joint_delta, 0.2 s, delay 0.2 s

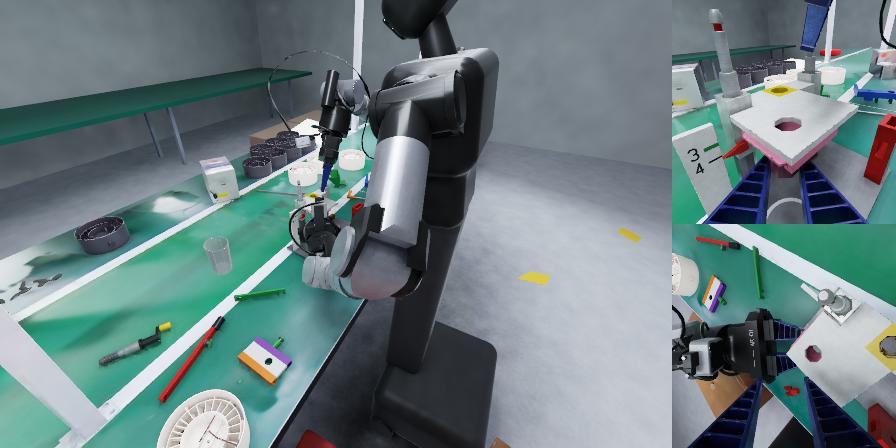R joints -61 -28 43 -115 -72 86 -37, 268 96 232, -2 56 -83, 50 -71 -50, 40. L joints 8 54 -41 -100 9 -36 75, 282 109 128, 61 -79 -4, -79 -61 -1, 26. Camera -163 769 644, 41 -72 -56, -87 -50 0

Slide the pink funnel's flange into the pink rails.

R500500500500500500500501 L501492496493497509505474
